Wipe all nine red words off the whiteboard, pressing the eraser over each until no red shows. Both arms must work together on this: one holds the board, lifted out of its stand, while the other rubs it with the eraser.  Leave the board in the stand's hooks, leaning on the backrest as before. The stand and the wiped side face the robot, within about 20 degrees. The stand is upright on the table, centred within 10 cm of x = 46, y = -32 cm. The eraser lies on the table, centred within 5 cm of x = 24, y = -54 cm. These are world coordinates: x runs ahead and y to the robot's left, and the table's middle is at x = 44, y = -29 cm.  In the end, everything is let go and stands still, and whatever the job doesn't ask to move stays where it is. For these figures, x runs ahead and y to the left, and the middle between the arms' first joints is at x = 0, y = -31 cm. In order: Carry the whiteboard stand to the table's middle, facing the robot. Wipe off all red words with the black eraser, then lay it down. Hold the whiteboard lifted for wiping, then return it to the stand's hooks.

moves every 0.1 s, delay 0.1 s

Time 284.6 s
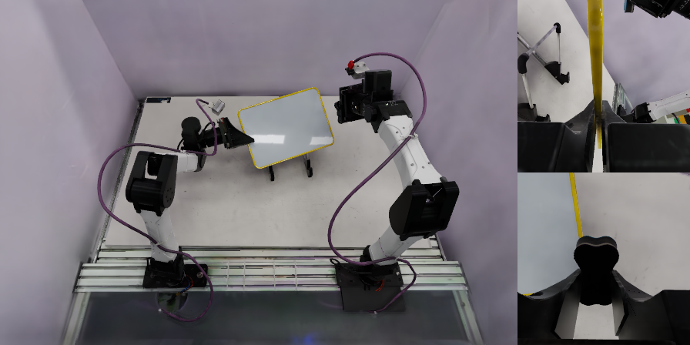C559 R574671417479559578596500526030 L499686402596498528513415450005

R502505500498491500500
R491508500498492500500
R490512500497493501500
R492513500497495501500
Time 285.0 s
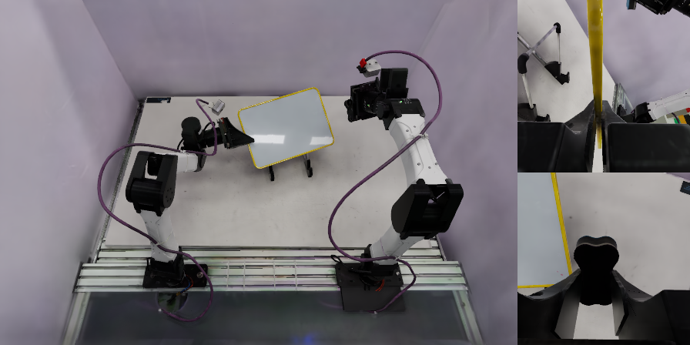C559 R579669417476559578596500530030 L499686402596498528513415450005

R492513500497496501500
R494513501497497500500
R495513501497498500500
R497512501497498500500
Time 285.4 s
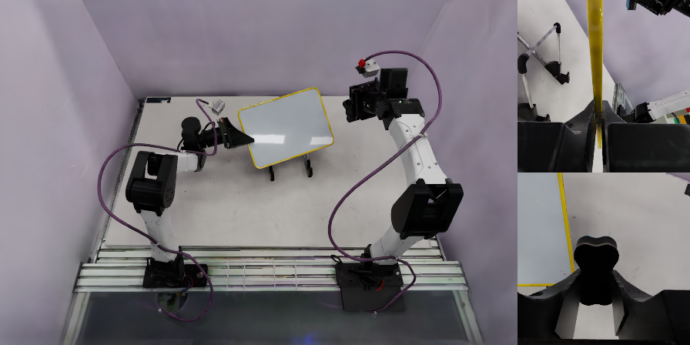C559 R577669417474559577595500532030 L499686402596498528513415450005

R498508500
R500505499
R501503498
R501502499
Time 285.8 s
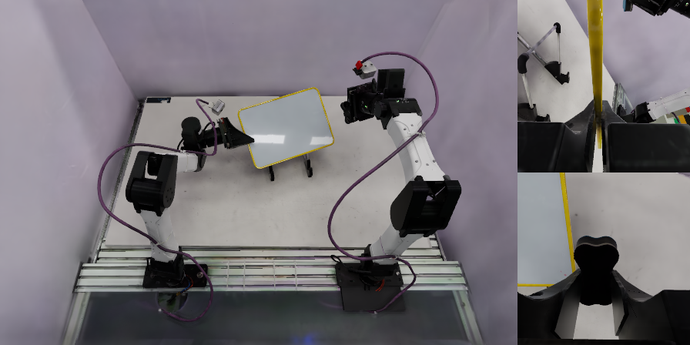C559 R576671417472560575594501534030 L499686402596498528513415450005

hold
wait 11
R500503495499501499500 L500503502501502500496
R499508491498501499500 L500507505501503500496
R498519480495501498500 L501513510502506501496
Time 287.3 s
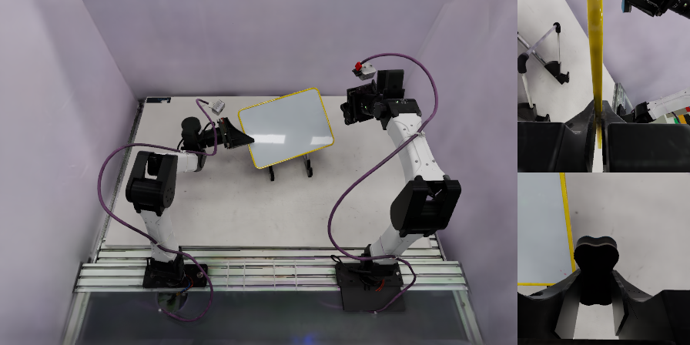C559 R576673417472561574594502534030 L499686402596498527512415449005

R497528470492502497500 L501518515504508501496
R497521472494502497500 L501514514504507501496
R497516472495502496500 L499514514506508501496
R498518471495502496500 L497513514507508501496
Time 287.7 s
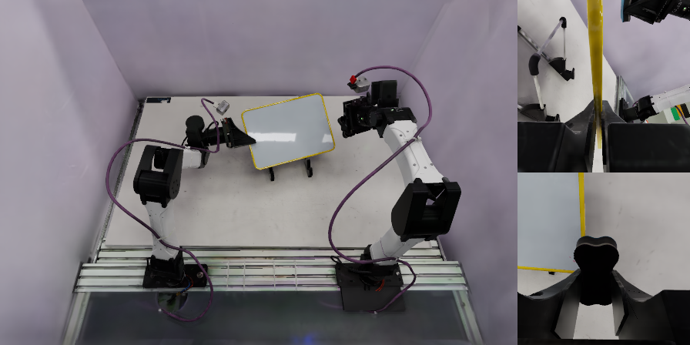C559 R575682410473568568594503534030 L500692405598499520509414449005

R498526466493503496500 L496514517508509501496
R499522471494503497500 L496513514506506501496
R499521472494503497500 L496514511505506501496
R499522472494504497500 L497513510505506501496
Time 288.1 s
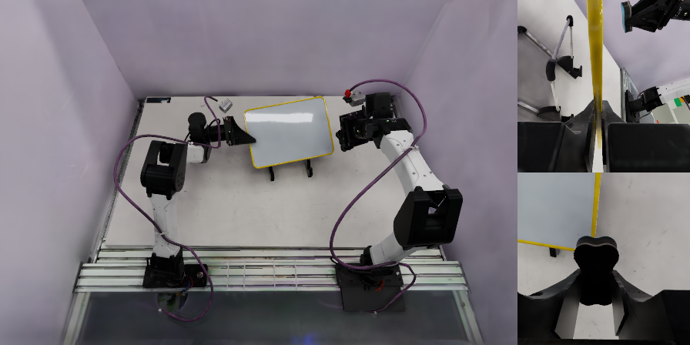C559 R574689401475574563594502534030 L500696409599498512505417445005

R498528466493504496500 L497513513506507501496
R498522473494504497500 L496512512505505501496
R499521473495504497500 L496511509503503501496
R499522474495504497500 L496508507502502501496
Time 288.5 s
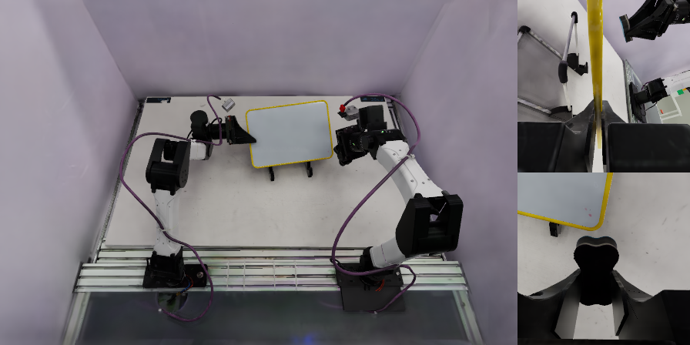C559 R573698392478580556594502533030 L500700412600498505502419441005

R499529467493504496500 L496507508502502501496
R498522475495504497500 L497506508
R499521476495505497500 L496507507
R499523475495505497500 L496507505
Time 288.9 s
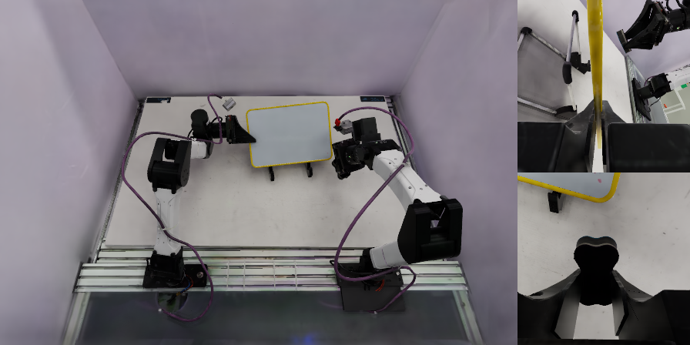C559 R572706384481585550594502533030 L500701412600498502500421438005

R499529469493505497500 L496505505
R499522475495504497500 L497504506
R499522477495505497500 L497504506
R499523477496505497500 L497504505
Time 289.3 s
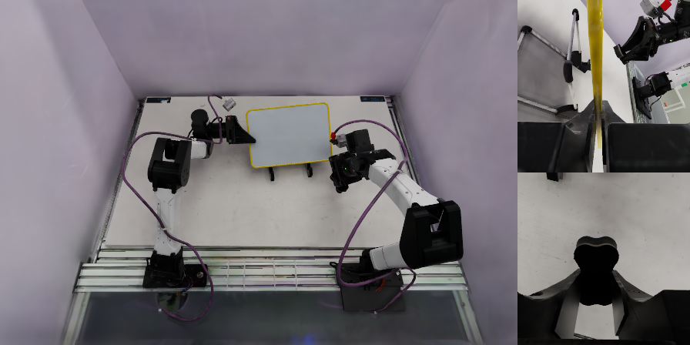C559 R571714375483589542595503532030 L500701413600498502500421438005

R499528473495505497500 L498504503
R500521479496504497500 L499503502
R501518486498504498500
R501515491500504498500
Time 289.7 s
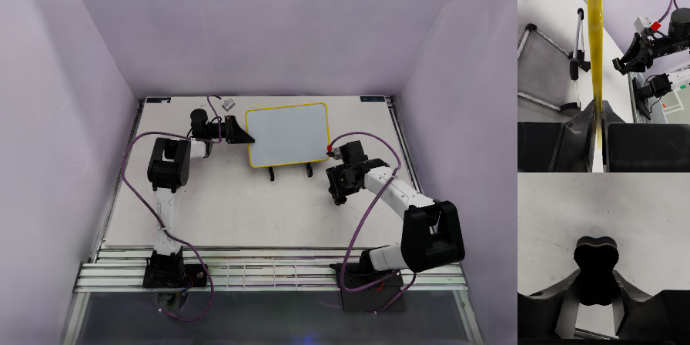C559 R570722367486592536595502531030 L499702414600499503501420440005

R501518490499504498500
R501517489499504498500
R500511494500504498500
R501511496500504498500
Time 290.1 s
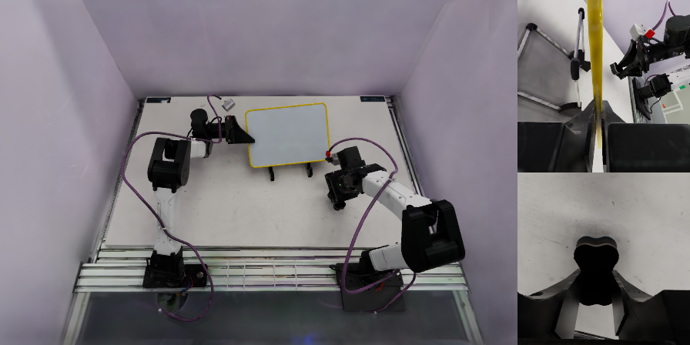C559 R570726364487593534595502530030 L499702414600499503501420440005

R501510497500503498500
R502513497500503498500
R503515496499503498500
R503513496499503498500
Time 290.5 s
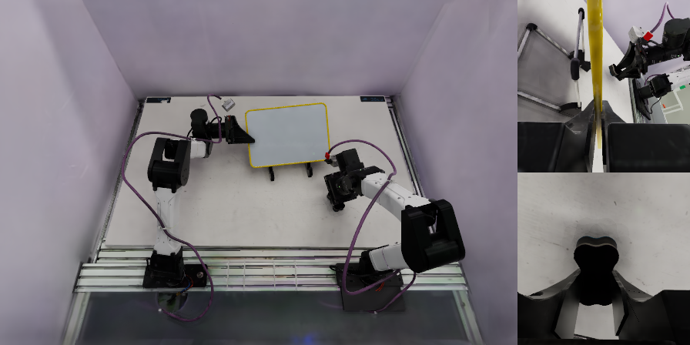C559 R570728364487593535596502530030 L499702414600499503501420440005

R502512497499503498500
R502511498500503498500
R502510498500503498500
R503509497499503498500
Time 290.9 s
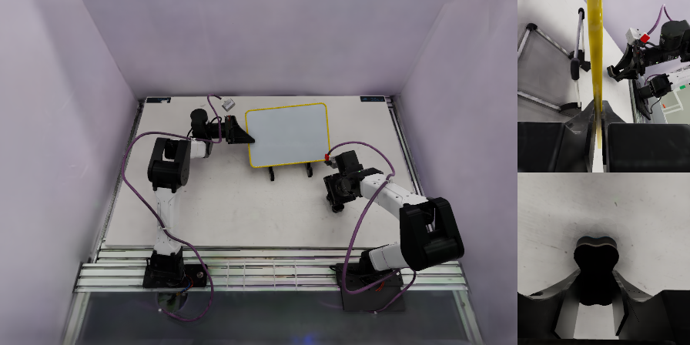C559 R570730363488593535596502529030 L499702414600499503501420440005

R503507497499503498500
R503506497499502498500
R503506496499502498500
R503506496499502498500
R503506496
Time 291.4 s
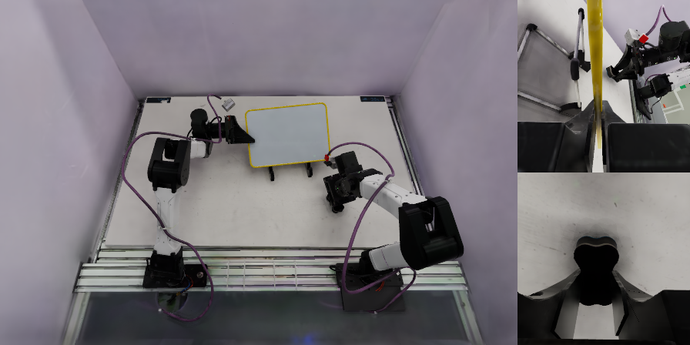C559 R570731363488593535596501529030 L499702414600499503501420440005

R502504498
R501502499
hold
hold
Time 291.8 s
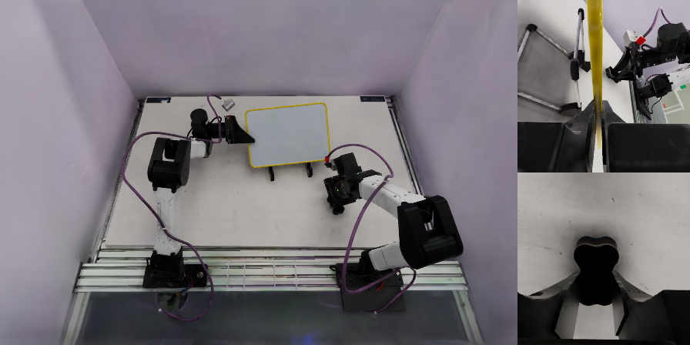C559 R570732363490593534596500527030 L499702414600499503501420440005

hold
hold
R500499500500500500527 L500503502
R500499500500500500527 L499507504501500500496
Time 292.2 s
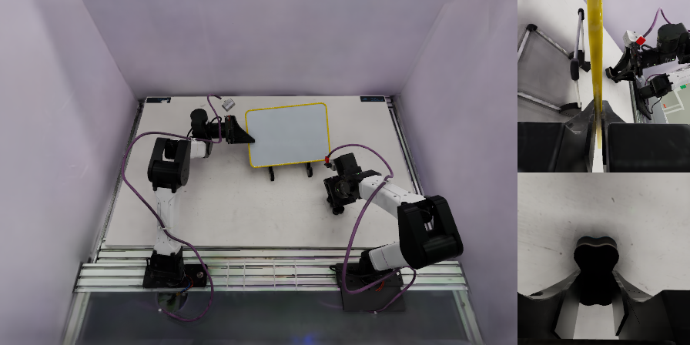C559 R570732363490593534596500527032 L499702414600499503501420440005

R500499500500500500522 L499513507
L498520508
R500488500 L498522502
R500478499 L498521495500500500496
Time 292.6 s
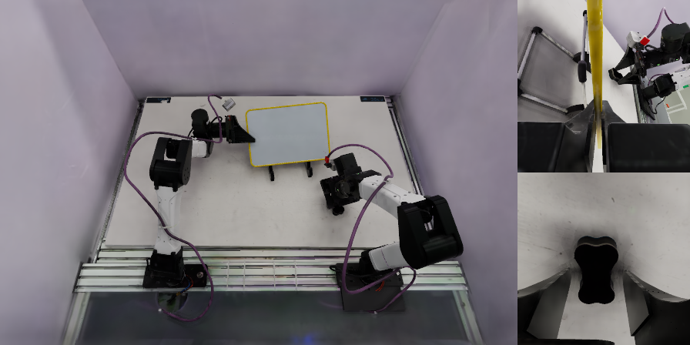C559 R570732363490593534596500527056 L499705416600499503501421439005

R501456495 L499516489
R501435494 L499516484
R502434492 L499518483
R504445486 L500515485
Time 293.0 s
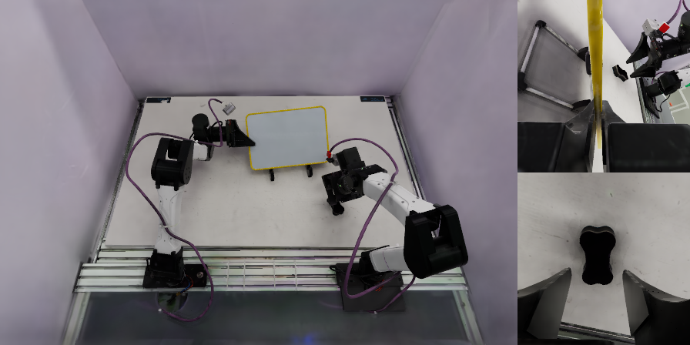C559 R570721363489593536596500527056 L499709414600498503501422438005

R505472482495500499500 L501509490
R505489483493500499500 L501507492
R503495489495500499500 L500506494
R502494495 L500506494
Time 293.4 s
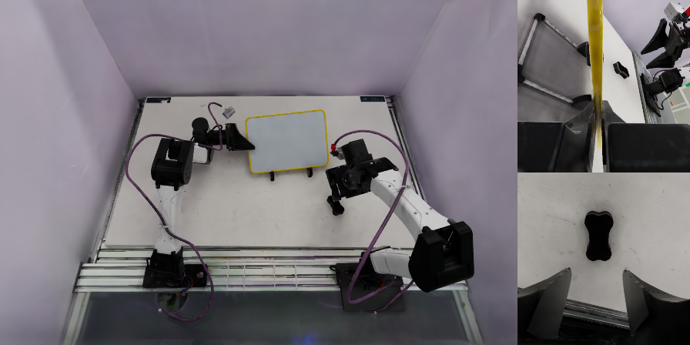C559 R571712360490593535596500527056 L499711412600498503500422437005

R501493498 L500506495498500501536
R500493500 L500506495498500501536
R500493501 L500505496498500501530
R500494501 L500503497
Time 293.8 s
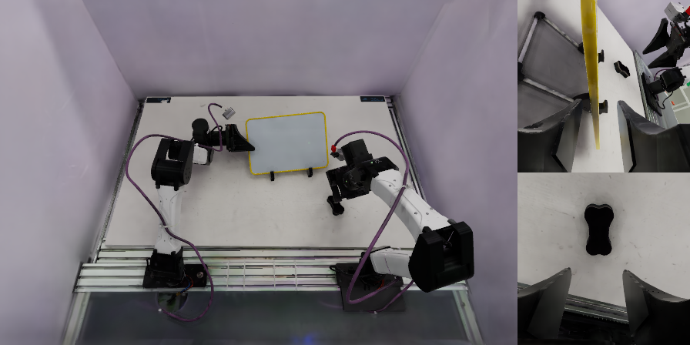C559 R571711359490594533596500527056 L499711411600499503501423437039

R500497501 L500501498
hold
L500497500
L500496500
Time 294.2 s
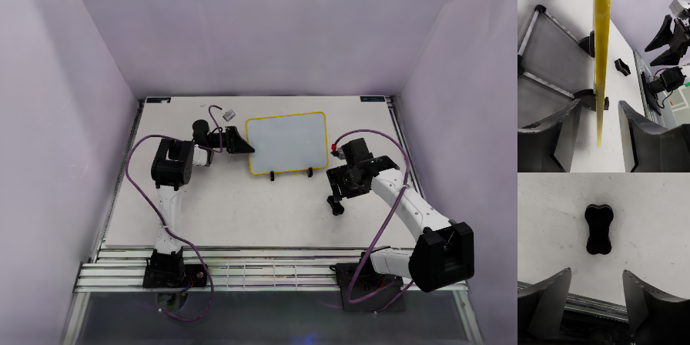C559 R571710359490594534596500527056 L499713411600499503501421439040

L500495501
L493495500501498500500
L486496499501496500500
L472498497501493500500
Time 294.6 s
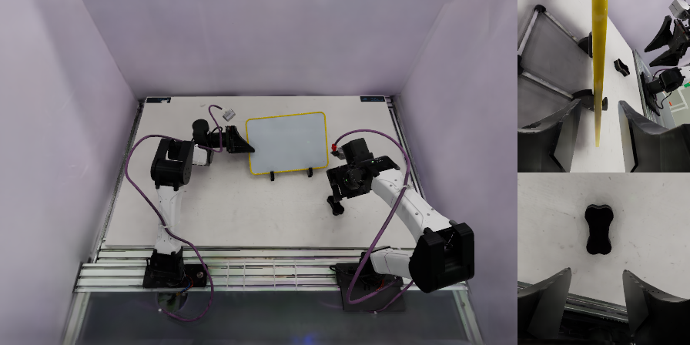C559 R571710359490594534596500527056 L498712410600500503502421439040

L459499499501490499500
L457499501502489499500
L463498502503491499500
L480496501503495500500
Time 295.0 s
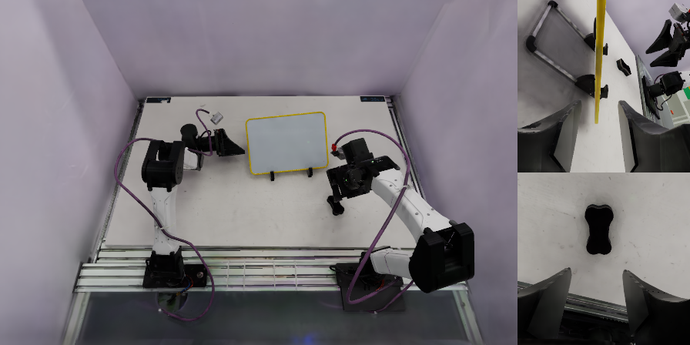C559 R571710359490594534596500527056 L488713409599500513507420441040

L493495500503498500500
L499496499
L499498500
L500501500
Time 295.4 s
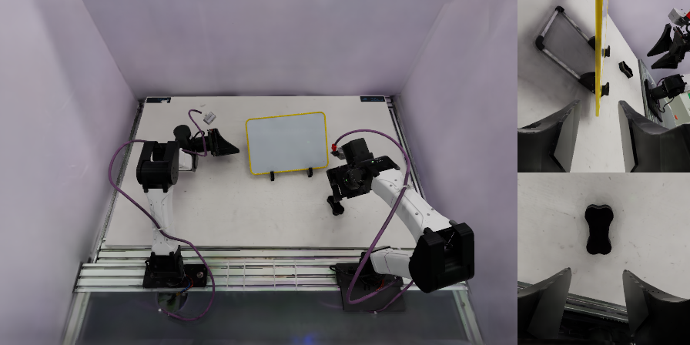C559 R571710359490594534596500527056 L484712410599499516509421440040

hold
hold
hold
hold
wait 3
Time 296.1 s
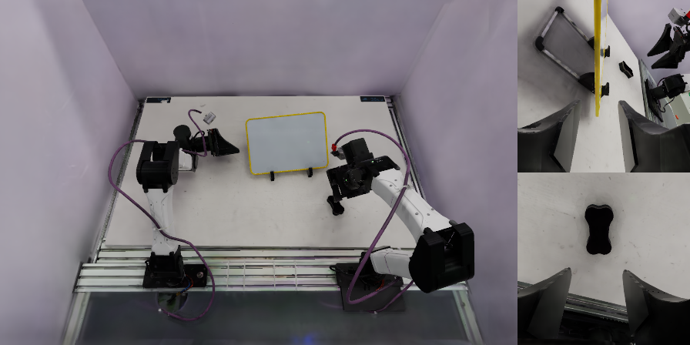C559 R571710359490594534596500527056 L484711410599499516509421439040

hold
hold
L500502500
L500502500
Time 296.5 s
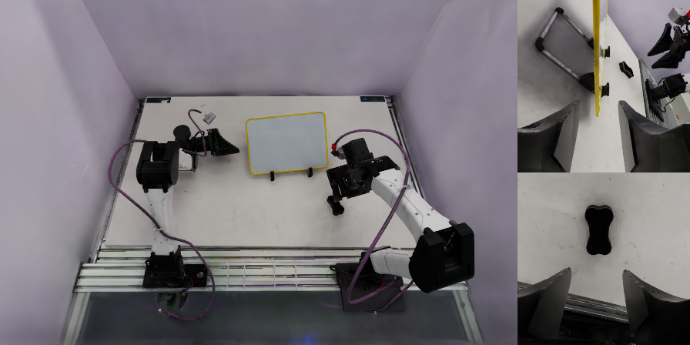C559 R571710359490594534596500527056 L484711410599499516509422438040

hold
